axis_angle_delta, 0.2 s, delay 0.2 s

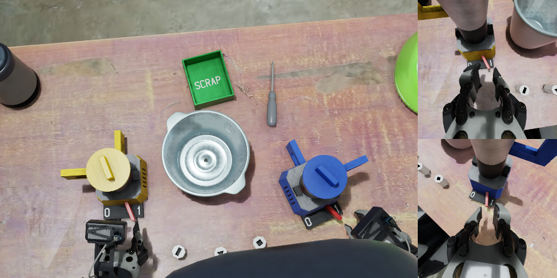R 219 -264 76, 59 49 -64, 65 -76 1, 25. L 251 184 75, 78 -10 -61, -13 -99 0, 24. Camera 194 27 1082, 22 -2 -98, -9 -100 0

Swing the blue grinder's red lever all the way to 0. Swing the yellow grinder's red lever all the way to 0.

right position: 0.6 1.0 -1.3; rotation: 0.62 0.58 0.53 1.0; gripper: 2.4
left position: 0.9 -0.1 -1.2; rotation: -0.12 -0.08 -0.99 0.4; gripper: 2.4
